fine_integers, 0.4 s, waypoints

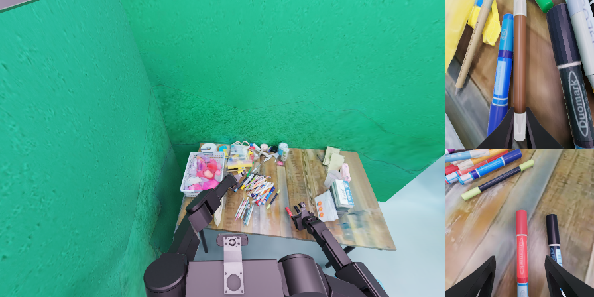R 378 -371 75, 67 21 -71, 31 -95 0, 51. L 656 -31 18, 55 -12 -83, -73 -55 -40, 12. Camera -128 11 1171, 69 1 -73, -1 -100 -3
37772,-37088,7479,-27724,-4360,-11368,5097,65573,-3116,1835,-24860,14005,-8382,1184

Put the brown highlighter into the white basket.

37764,-37090,7476,-27714,-4369,-11354,5184,65667,-3389,2336,-24859,14012,-8405,0
